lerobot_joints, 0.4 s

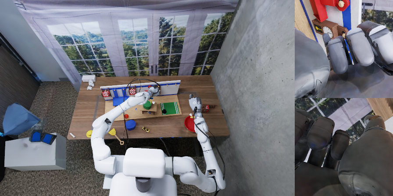R joints -77 -44 13 -122 -80 -3 7, 575 -395 263, 72 -38 -58, -65 -8 -76, 42, tips -59 -132 244, -56 -183 245, -21 -128 155, -1 -126 152, 16 -134 143. L joints 0 27 59 -94 73 -18 -44, 657 -47 208, 52 40 -75, 72 -68 14, 66, tips -81 135 218, -80 212 216, -33 154 119, -11 157 116, 4 170 108. Camera -157 -15 1381, 55 0 -83, 1 -100 0
{"right_j1.pos": -77.4, "right_j2.pos": -44.1, "right_j3.pos": 13.2, "right_j4.pos": -121.6, "right_j5.pos": -79.9, "right_j6.pos": -3.0, "right_j7.pos": 7.0, "right_grip.pos": 44, "right_thumb_x.pos": -58.6, "right_thumb_y.pos": -132.2, "right_thumb_z.pos": 244.1, "right_index_x.pos": -55.7, "right_index_y.pos": -182.6, "right_index_z.pos": 244.6, "right_middle_x.pos": -20.8, "right_middle_y.pos": -128.2, "right_middle_z.pos": 154.7, "right_ring_x.pos": -0.7, "right_ring_y.pos": -126.3, "right_ring_z.pos": 151.8, "right_little_x.pos": 15.8, "right_little_y.pos": -133.6, "right_little_z.pos": 143.1, "left_j1.pos": 0.2, "left_j2.pos": 26.8, "left_j3.pos": 59.4, "left_j4.pos": -94.1, "left_j5.pos": 73.2, "left_j6.pos": -18.2, "left_j7.pos": -44.3, "left_grip.pos": 70, "left_thumb_x.pos": -80.7, "left_thumb_y.pos": 134.9, "left_thumb_z.pos": 217.6, "left_index_x.pos": -80.1, "left_index_y.pos": 212.2, "left_index_z.pos": 216.5, "left_middle_x.pos": -33.3, "left_middle_y.pos": 154.1, "left_middle_z.pos": 119.0, "left_ring_x.pos": -11.1, "left_ring_y.pos": 157.0, "left_ring_z.pos": 116.4, "left_little_x.pos": 4.3, "left_little_y.pos": 169.8, "left_little_z.pos": 107.6}

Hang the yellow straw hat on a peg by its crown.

{"right_j1.pos": -77.4, "right_j2.pos": -44.1, "right_j3.pos": 13.2, "right_j4.pos": -121.6, "right_j5.pos": -79.9, "right_j6.pos": -3.0, "right_j7.pos": 7.0, "right_grip.pos": 46, "right_thumb_x.pos": -58.4, "right_thumb_y.pos": -132.6, "right_thumb_z.pos": 244.0, "right_index_x.pos": -55.4, "right_index_y.pos": -181.9, "right_index_z.pos": 244.5, "right_middle_x.pos": -20.8, "right_middle_y.pos": -128.2, "right_middle_z.pos": 154.7, "right_ring_x.pos": -0.7, "right_ring_y.pos": -126.2, "right_ring_z.pos": 151.8, "right_little_x.pos": 15.8, "right_little_y.pos": -133.6, "right_little_z.pos": 143.1, "left_j1.pos": 7.7, "left_j2.pos": 33.2, "left_j3.pos": 52.6, "left_j4.pos": -103.7, "left_j5.pos": 66.8, "left_j6.pos": -10.3, "left_j7.pos": -50.8, "left_grip.pos": 73, "left_thumb_x.pos": -80.6, "left_thumb_y.pos": 135.1, "left_thumb_z.pos": 217.6, "left_index_x.pos": -80.0, "left_index_y.pos": 212.0, "left_index_z.pos": 216.5, "left_middle_x.pos": -33.3, "left_middle_y.pos": 154.1, "left_middle_z.pos": 119.1, "left_ring_x.pos": -11.1, "left_ring_y.pos": 157.0, "left_ring_z.pos": 116.4, "left_little_x.pos": 4.3, "left_little_y.pos": 169.8, "left_little_z.pos": 107.6}
